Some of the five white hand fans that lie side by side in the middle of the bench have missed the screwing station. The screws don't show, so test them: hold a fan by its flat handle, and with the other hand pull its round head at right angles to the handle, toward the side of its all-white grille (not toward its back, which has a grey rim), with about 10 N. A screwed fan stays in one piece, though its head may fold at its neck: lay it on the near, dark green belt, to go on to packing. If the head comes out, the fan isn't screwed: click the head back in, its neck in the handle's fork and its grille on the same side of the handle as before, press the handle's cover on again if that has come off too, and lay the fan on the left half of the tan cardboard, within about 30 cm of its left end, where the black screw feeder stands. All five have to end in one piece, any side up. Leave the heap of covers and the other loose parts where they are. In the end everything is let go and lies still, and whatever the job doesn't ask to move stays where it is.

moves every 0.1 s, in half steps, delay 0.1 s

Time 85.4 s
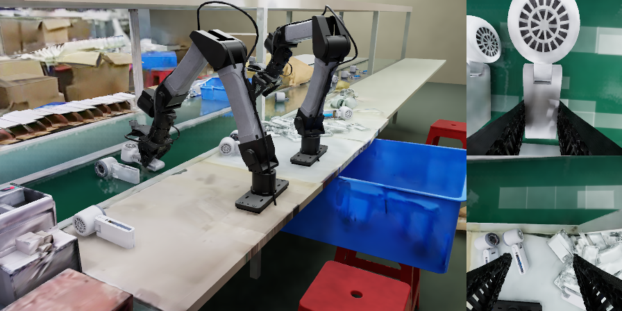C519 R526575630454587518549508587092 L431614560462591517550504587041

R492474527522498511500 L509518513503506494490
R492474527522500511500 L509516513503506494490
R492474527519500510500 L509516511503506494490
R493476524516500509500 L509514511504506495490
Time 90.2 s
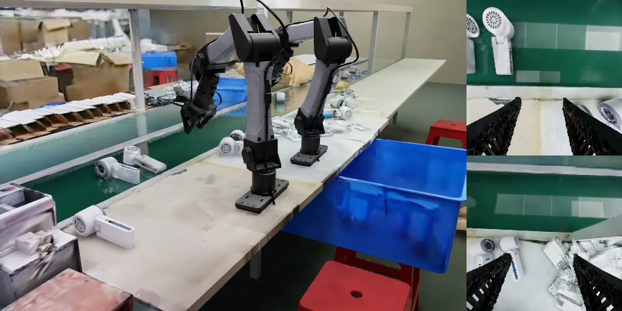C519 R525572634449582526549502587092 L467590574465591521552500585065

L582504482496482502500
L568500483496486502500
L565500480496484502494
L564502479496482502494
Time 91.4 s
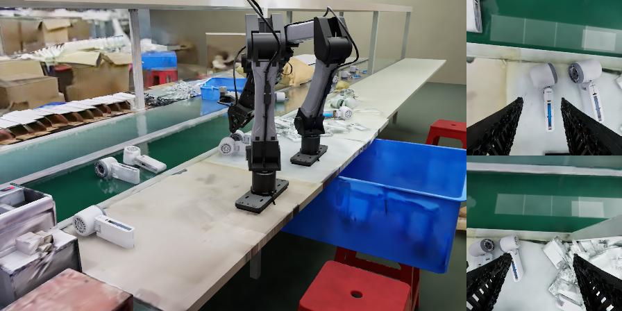C519 R525572634449582526549502587092 L503591581465591520547498588060

L525502488495484507500
L525502488495488507500
L517500486494488506500
L507500484494488506500
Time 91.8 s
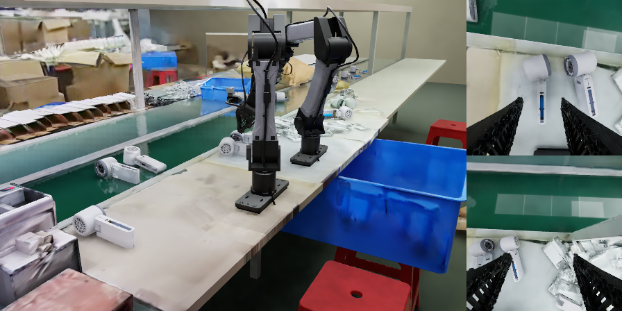C519 R525572634449582526549502587092 L509592582465591520545498589060

L505500484495490507500
L505502484493492508500
L506502483493492508500
L507502484492492507500
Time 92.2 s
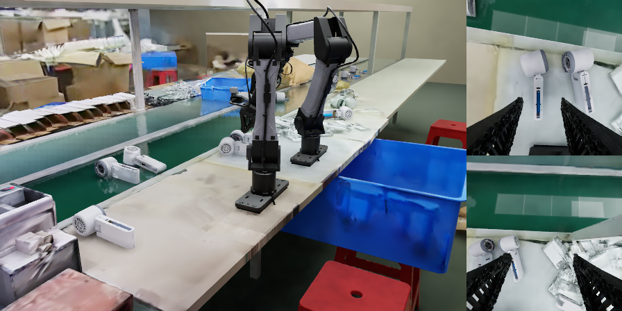C519 R525572634449582526549502587092 L512592583465591519543497590060

L502500483492492507500
L498500483493492508500
L492500482493494508500
L489500481493494508500
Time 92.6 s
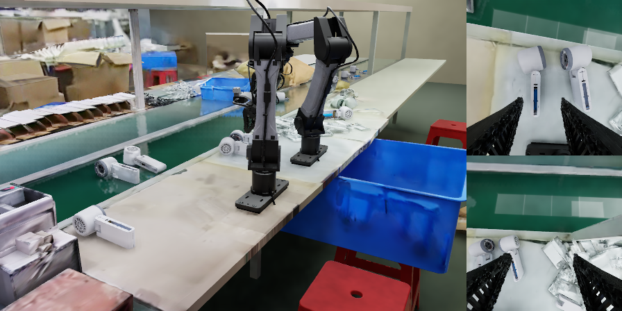C519 R525572634449582526549502587092 L514592583465592519542497591060

L488500479493494508500
L489500481493494508500
L490500482494496506500
L493502488496498505500
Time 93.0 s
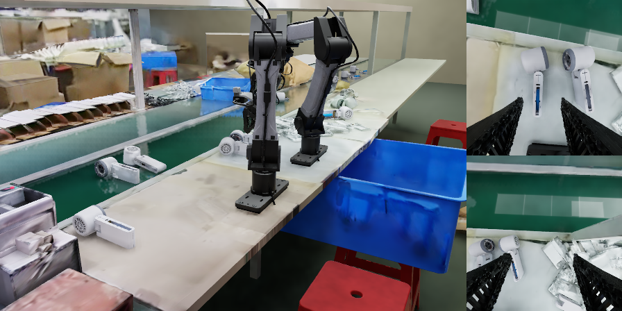C519 R525572634449582526549502587092 L513592582463591517541499591060

L496502493
L498502496
hold
hold
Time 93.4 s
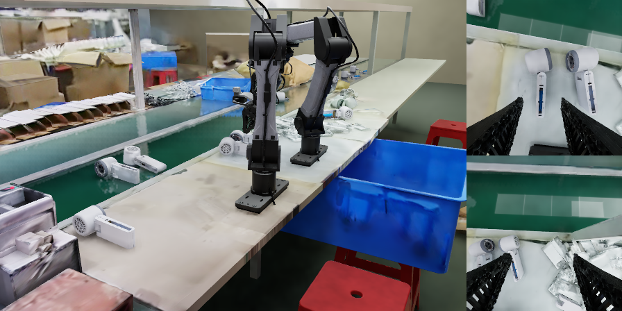C519 R525572634449582526549502587092 L512592581461591516540501592060

hold
L501516497
L503530496
L504554495497502499500
L505568497499504498500
L505568502
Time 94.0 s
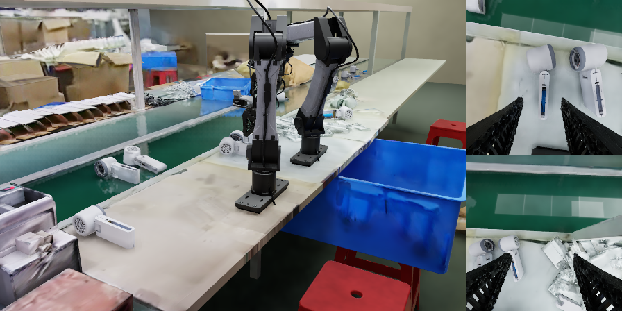C519 R525572634449582526549502587092 L512596579460591513540504592060

L505544509508504498500
L506536515510504497500
L506532515508504498500
L504536511506504499500
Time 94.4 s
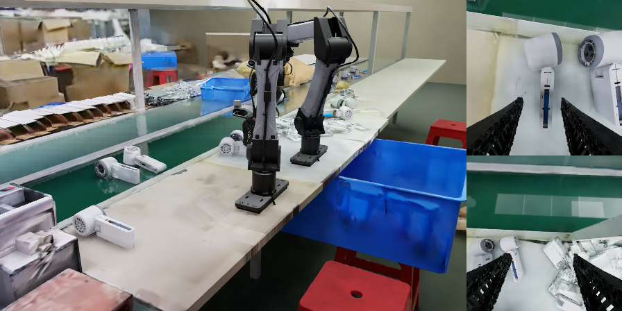C519 R525572634449582526549502587092 L513602578461591513540504591060

L505536509
L504532507504504500500
L503524510506504499500
L502524508506502499500
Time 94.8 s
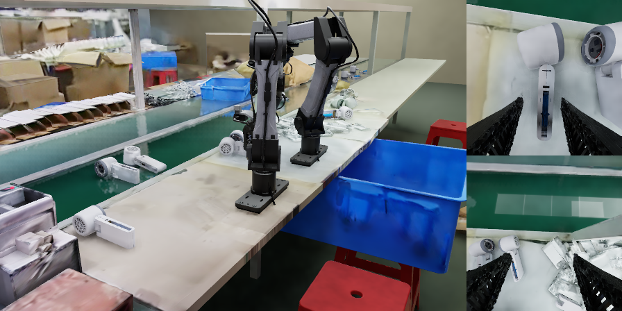C519 R525572634449582526549502587092 L513607579461591514541504591060

L501524506
L501526506
L500520504
L500516504
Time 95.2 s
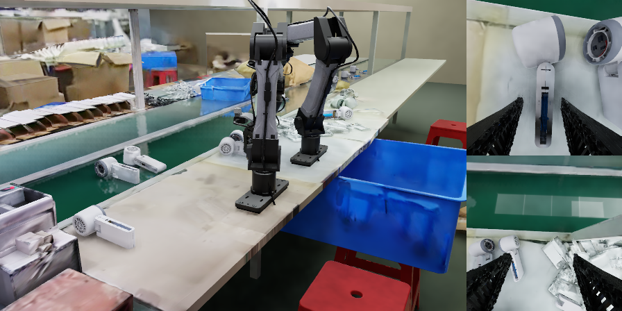C519 R525572634449582526549502587092 L513609579461591514541503591060

L500510504
L500510504
L501510502
L501510502
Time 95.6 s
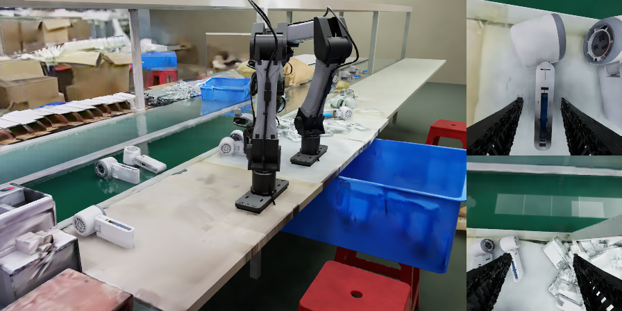C519 R525572634449582526549502587092 L513609579461591515541503591060

L501508502
L499504503
hold
hold
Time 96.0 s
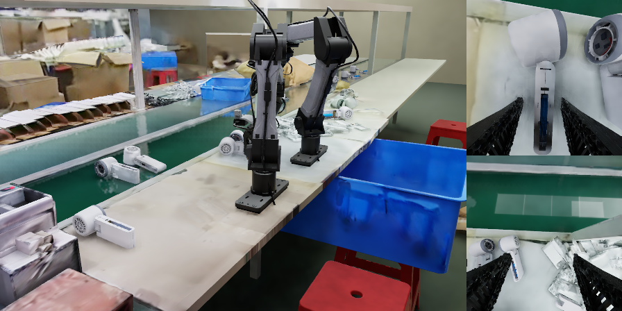C519 R525572634449582526549502587092 L513610579461591516541502591060

hold
hold
L499500498497500499460
L499500498497500499460
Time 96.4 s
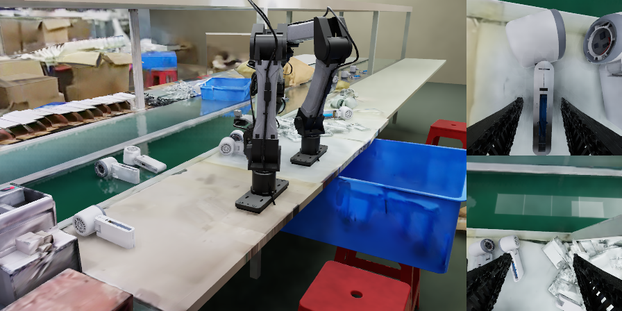C519 R525572634449582526549502587092 L513610579461591516542502591050

L500500500497500499460
L503500501500500500479
L503498501500500500480
L501498502500500500480
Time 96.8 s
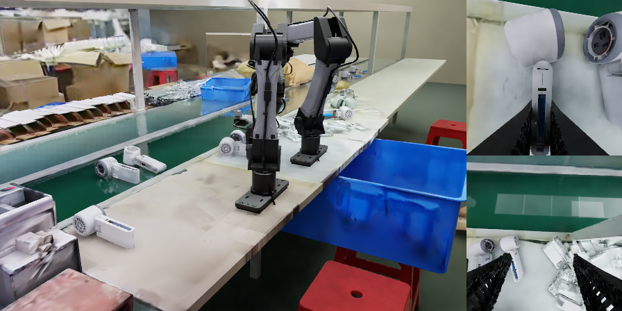C519 R525572634449582526549502587092 L513611579461591516542502591020

L500498500500500500480
L500488500
L500476500
L497450499
R499500498 L496424500500502500490
R489500488495500498500 L487406498500508504490
R480500477491502496500 L479394491502514508490
R462502457484506495500 L462406480501522515490
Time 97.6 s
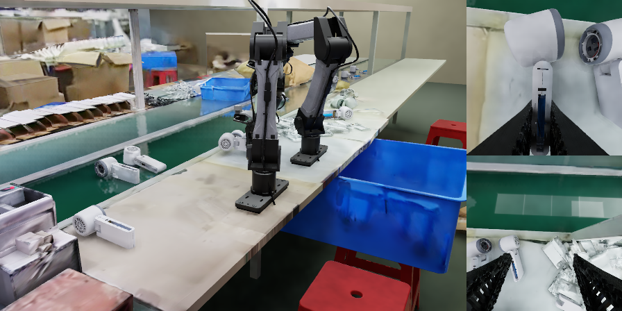C519 R525572633450583526548502588092 L513605579461591514544505590020

R450500443478510494500 L443422472500526521490
R460496456481512494500 L446442477500522521490
R461490458480516493500 L445462471496522523490
R456490458477518492500 L447472470497524524490
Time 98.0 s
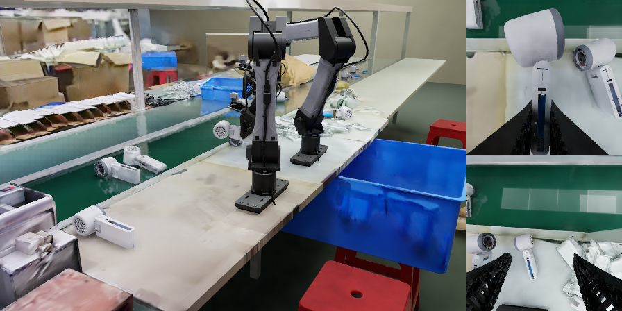C519 R517574624452586517547508588092 L508596577457588518553508584020

R446492448475518491500 L442474470498526526490
R445496441472518490500 L440466478503526526490
R446496443472522490500 L441460492507528526490
R445496446474522489500 L441462496510528526490
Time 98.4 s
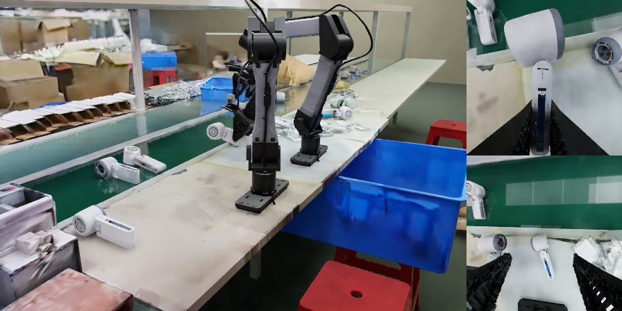C519 R508573614456590508550516585092 L502597570452586517563521575020

R444496444474522489500 L440464494510530526490
R443496442473522488500 L441464496510530526490
R443496442473520488500 L442460498512530525490
R442496441473520488500 L444458501513530527490
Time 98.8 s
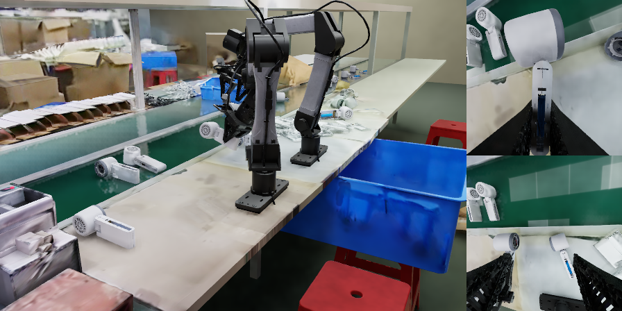C519 R499573604461592498554524580092 L494596565447582521571529565020

R443496438473520488500 L444458501513530527490
R442496436471518489500 L445460503513530527490
R440496433469518490500 L443458504513530527490
R441498430469516490500 L447458507513532527490
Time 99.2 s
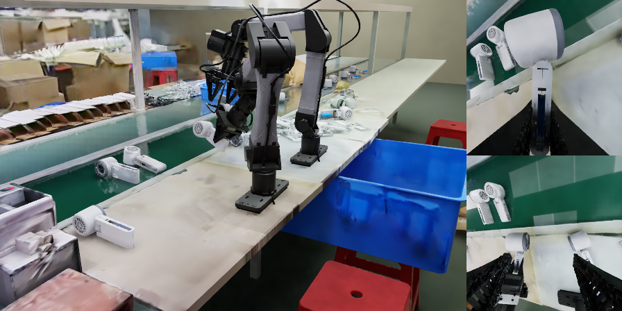C519 R489573594465593490560530574092 L487596561443578527576538553020

R445498432469514490500 L452458513515532524490
R459498447475512491500 L468460520517526518490
R467498457477512492500 L472458524519524517490
R472496461480510493500 L476458527519522514490
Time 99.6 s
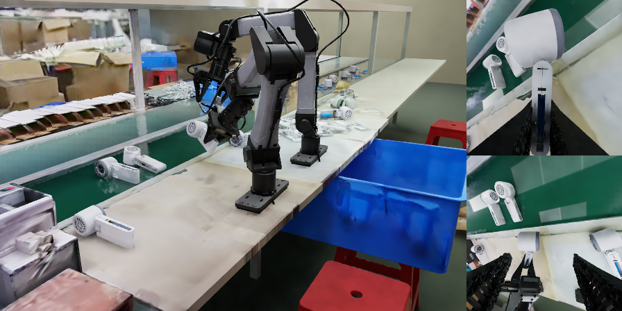C519 R481573586467593482565536567092 L480595557440574531578546542020

R471496459482508492500 L476460522521518513490
R473498463483506494500 L479458523523516513490
R477500467484506493500 L482458526523514513490
R484500475487504493500 L485458527524512510490
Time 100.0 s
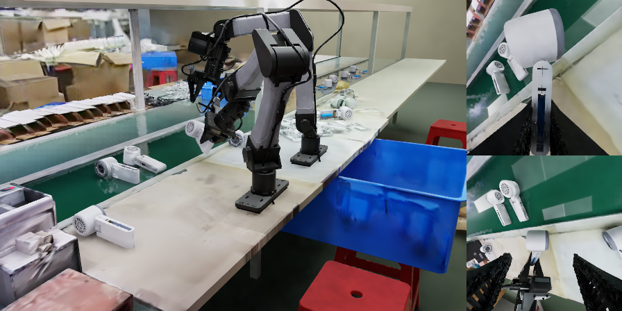C519 R477572581468592478567539563092 L478595556440572534579549535020

R485500476488504495500 L485458527524510510490
R484500475488502495500 L484458525524510510490
R483500473487502493500 L483458523525508512490
R481500474487502493500 L484458525526508511490
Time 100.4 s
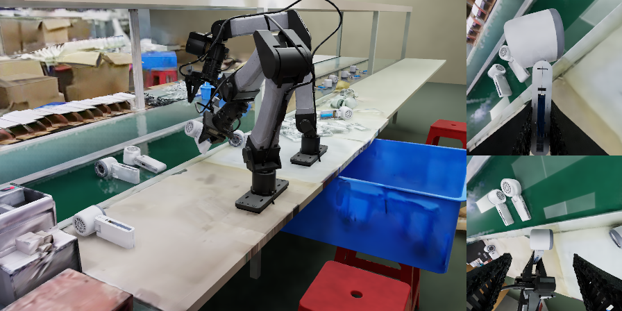C519 R475572579469592475569540561092 L477595556440572535580551531020

R487500480490502494500 L487458526525506509490
R493500483493502495500 L489456529527506508490
R495500487493500495500 L491456530527504508490
R495500487493500495500 L491456530527504508490
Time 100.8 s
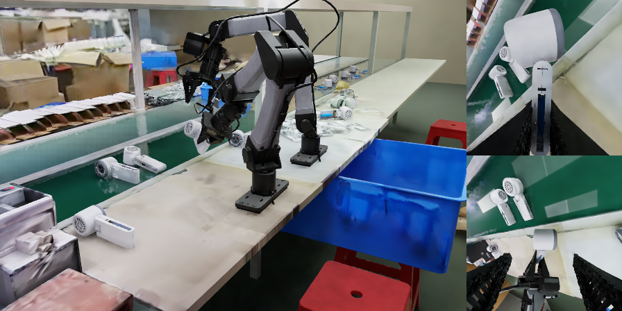C519 R474572578469591474569541560092 L476596555440571537580552529020

R496500489493500495500 L490456528526502506490
R496500489494500497500 L491460525523502505490
R497502490495500496500 L493472520518500504490
R500502491 L495482516511500503490
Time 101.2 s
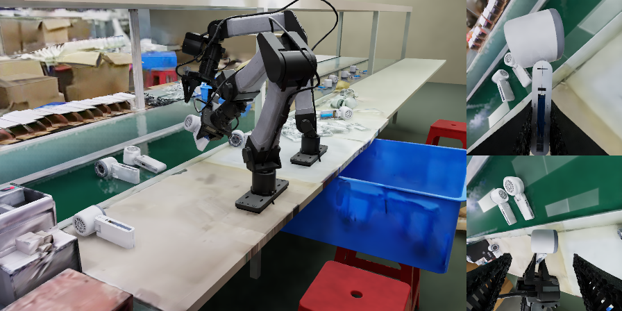C519 R473572577470591472570541559092 L475592557439567542579551532020

R500500496 L496490509506500503490
L498494505
hold
hold
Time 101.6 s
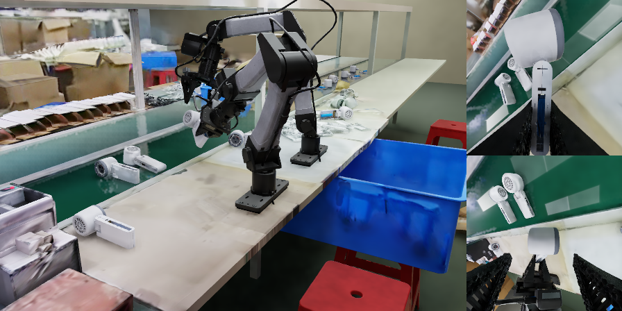C519 R473572576471591471570541558092 L475590559438564545579551534020

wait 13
R496510500
R492518498
R488534495499500503493
R486546492499500503493
R485552490
R485536490
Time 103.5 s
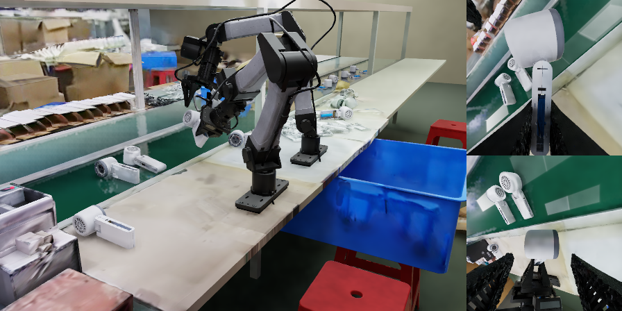C519 R473576576472591471570540558086 L474590559438564545579551535020

R484532493499500503491
R486530492499500503491
R491534491
R492536490
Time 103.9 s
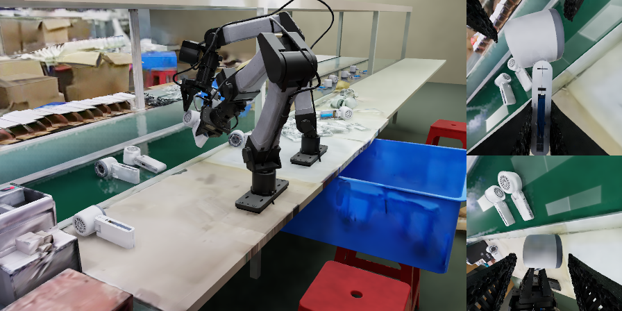C519 R471579575471591471570541558078 L474590559438564545579551535020

R492532493
R491532491
R492532490
R495528491
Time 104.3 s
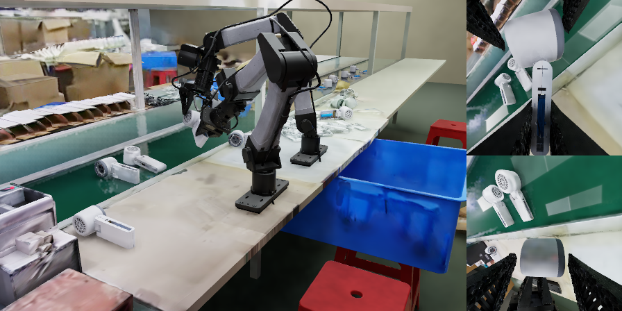C519 R470581574471591471570541558078 L474590559438564545579551535020

R497522495
R498518496
R501518497
R501518497
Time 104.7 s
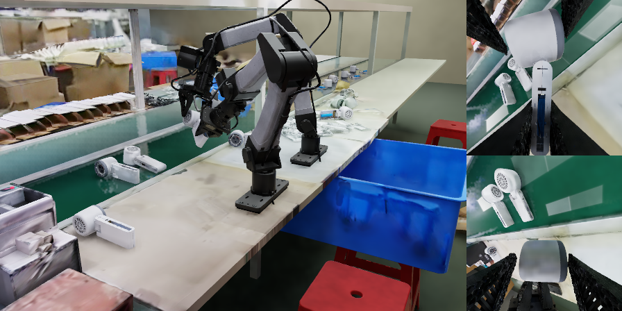C519 R469582574470591471570542558078 L474590559438564545579551535020

R501518497
R501514497
R499508498
R499504498
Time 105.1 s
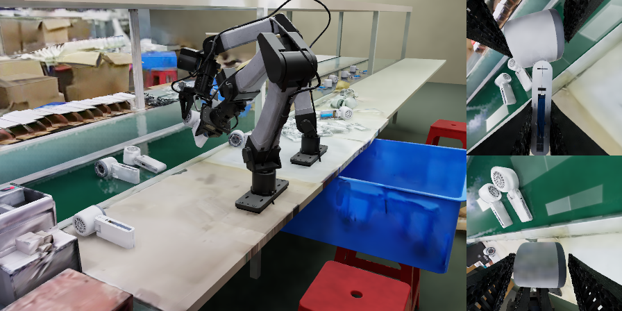C519 R469584573471591471570541558078 L474590559438564545578551535020

hold
hold
hold
hold
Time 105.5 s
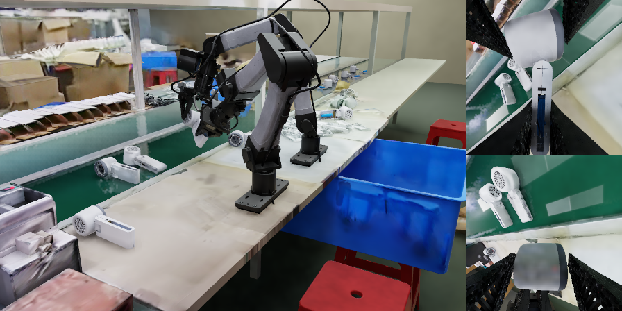C519 R469585573470591471570542558078 L474590559438564545579551535020

R500500500500500500460
R499498498500500500460
R494496497500500500460
R490494494500500500460
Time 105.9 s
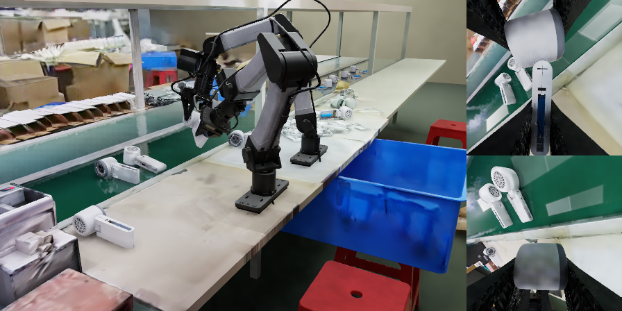C519 R469585573470591471570542558054 L474590559438564545579551535020

R487490493500500500460
R483486494500500500460
R484482495 L499496503
R485482497 L500496504
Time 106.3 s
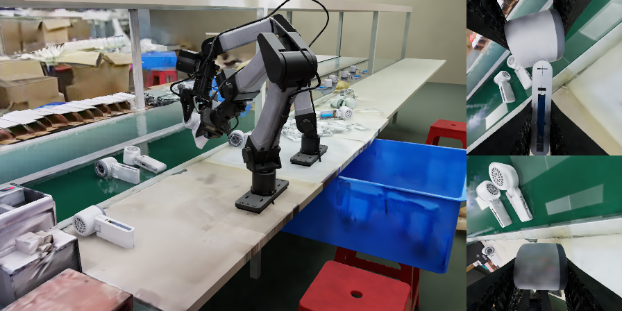C519 R469585572472591470569541559054 L474590558438565544578551536020

R488482500 L501496506
R488482500 L501496506
R488482500 L501496506
R488482500 L501496506
R490484499 L503498505
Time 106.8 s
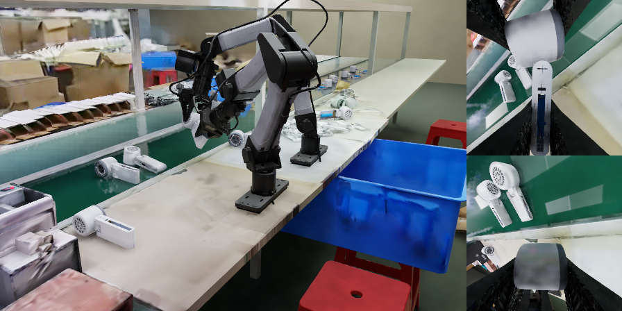C519 R468585572472591470569541560054 L474590558438565543578551537020

R490484499 L503498505
R490484499 L503498505
R490486499 L502500504
R492488498
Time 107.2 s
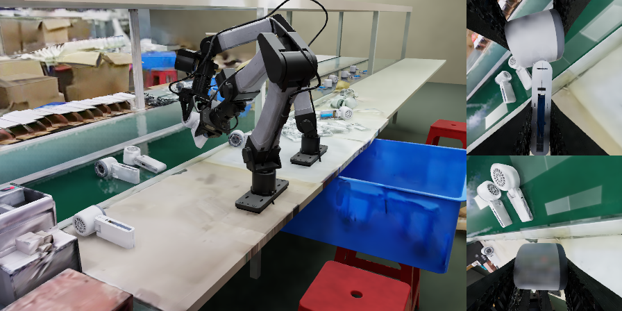C519 R468585572472591471569540560054 L474590558437564544578551537020

R492488498
R492488498
R492490498
R494490497 L505502502
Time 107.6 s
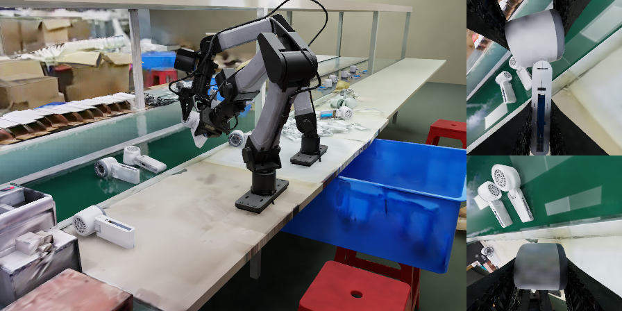C519 R468584573472592471569540560054 L474589558437564544578551538020

R494490497 L505502502
R488488495 L504502500
R484484493 L505502502
R482484492 L505504502497506499490
R481482490497504504490 L507504501496506500490
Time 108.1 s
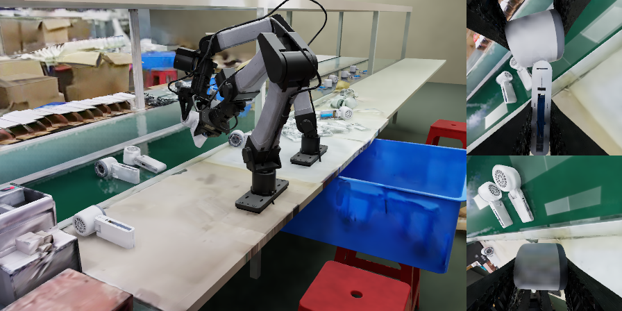C519 R467584572472592471569540561054 L473589558436563544577551539020

R478482489495504503490 L510506501495508498490
R480482488495506503490 L513508502495508498490
R477480487495506503490 L513508502493510499490
R474478487494506506490 L515510503492510498490
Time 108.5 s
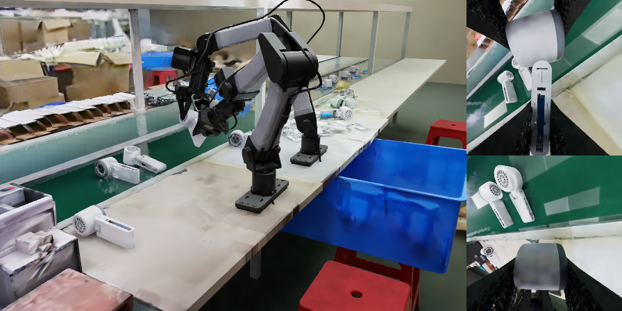C519 R466583572474592472569538562054 L472588558435563544576550541020

R473478485494506506490 L515510503490512499490
R476480486492508507490 L517512502490512499490
R477480487492508507490 L518512504490514499490
R479480487492508507490 L520512503488514500490
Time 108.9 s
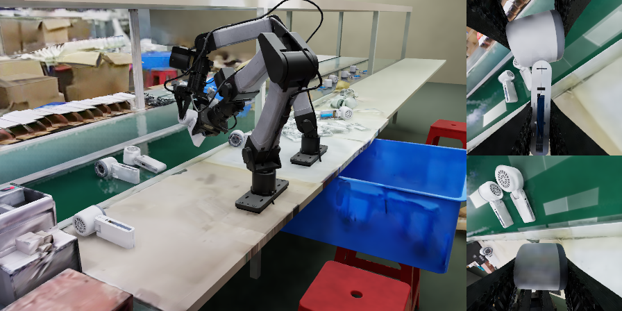C519 R465583572474593472568537563054 L472588558435562544576550543020

R479482487492508507490 L520512503487514498490
R479482487492508507490 L520514503487514498490
R480484488492508507490 L520514503487516498490
R480484488492508507490 L520514503487516498490
R480484488492508507490 L520514503487516498490
R492492493492508507490 L520514503487516498490
R506502499492508507490 L520514503487516498490
R519510506492508507490 L520514503487516498490
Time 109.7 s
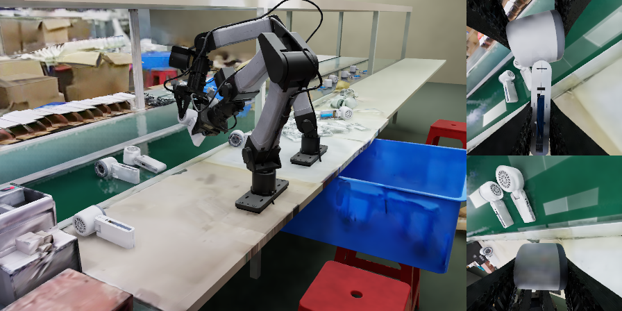C519 R465582572475593472568537563054 L471588558434562543575550543020

R529516511493508508490 L521514505487516498490
R525506512498506508540 L516506507493512499490
R514498508500502509540 L508502507499506498490
R505492504502498508532 L502498504
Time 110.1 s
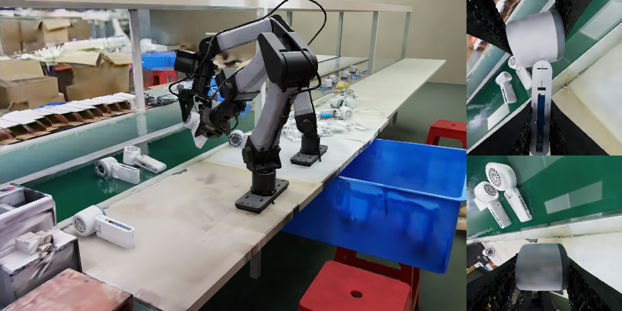C519 R468585572473592470572540557076 L475590558438565545579552533020

R507492505502496508500 L495498498505494497490
R510492506504494507500 L492496498504492498490
R512492505504494507500 L494496497504492498490
R509492504503494505500 L494496497504492498490
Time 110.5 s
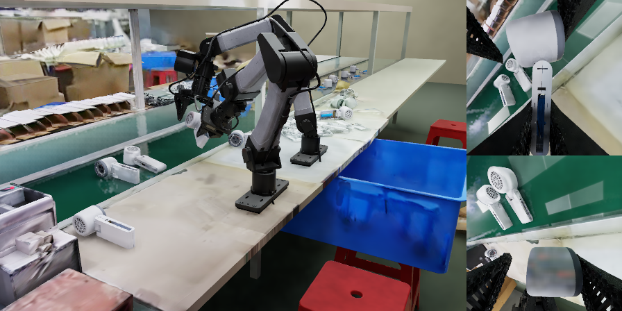C519 R468586572472591470572541556093 L475590559440565546580552531020

R509480509503494505500 L495496498504494498490
R510474510502494504500 L495498498504494498490
R522458520 L495498498
R535442531503496501500 L495498498
